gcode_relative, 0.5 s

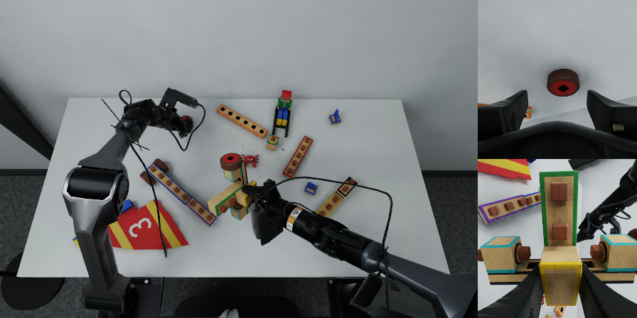R 227 -17 179, 53 72 -44, 52 13 84, 31. L 508 196 64, 42 -24 -87, 47 88 -1, 73. Camera -4 14 884, 42 -1 -91, 1 -100 1

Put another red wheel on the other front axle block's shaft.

T1 G91 G1 X0.0 Y0.0 Z0.0 A0.0 B0.0 C0.0 S16.2
T2 G91 G1 X7.8 Y-0.1 Z-14.4 A0.7 B0.3 C0.4 S73.2
